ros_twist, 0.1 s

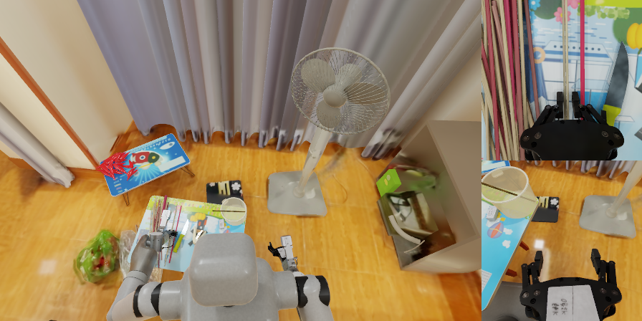R 264 -227 186, 81 13 -57, 16 -99 1, 70. L 405 329 14, 50 -6 -87, -12 -99 0, 13. Camera -103 -13 1482, 55 -4 -84, -5 -100 1

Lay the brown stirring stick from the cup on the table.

right_twist: {linear: {x: 0.000, y: 0.000, z: 0.000}, angular: {x: 0.00, y: 0.00, z: 0.00}}
right_gripper: {position: 0.070}
left_twist: {linear: {x: 0.000, y: 0.000, z: 0.000}, angular: {x: 0.00, y: 0.00, z: 0.00}}
left_gripper: {position: 0.012}
